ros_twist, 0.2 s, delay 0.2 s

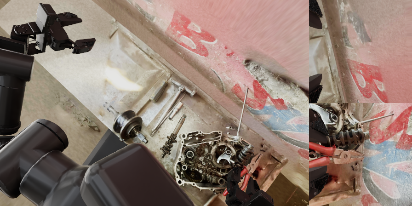R 262 -329 116, 70 -4 -71, -6 -100 0, 45. L 373 455 236, 76 -28 -59, -35 -94 -1, 82. Camera 179 36 1007, 13 9 -99, 56 -83 0

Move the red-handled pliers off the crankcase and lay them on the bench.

right_twist: {linear: {x: -0.007, y: 0.003, z: 0.106}, angular: {x: 0.00, y: 0.02, z: 0.00}}
right_gripper: {position: 0.000}
left_twist: {linear: {x: 0.000, y: 0.000, z: 0.000}, angular: {x: 0.00, y: 0.00, z: 0.00}}
left_gripper: {position: 0.082}
